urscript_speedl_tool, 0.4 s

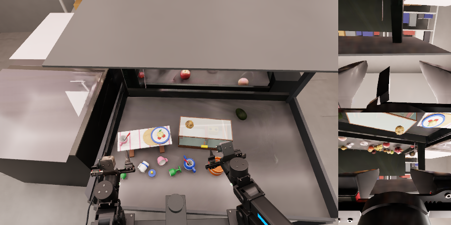R 197 806 359, -22 42 88, -97 1 -24, 64. L -239 764 322, -8 11 99, -100 3 -8, 84. Camera 1219, -2 82 57, 100 2 0

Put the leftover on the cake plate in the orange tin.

speedl(in_tool([0.027, 0.075, 0.083, -0.16, 0.32, -0.08]), a=5) # right
rq_move(60) # right
speedl(in_tool([0.000, 0.000, 0.000, 0.00, 0.00, 0.00]), a=5) # left
rq_move(0) # left
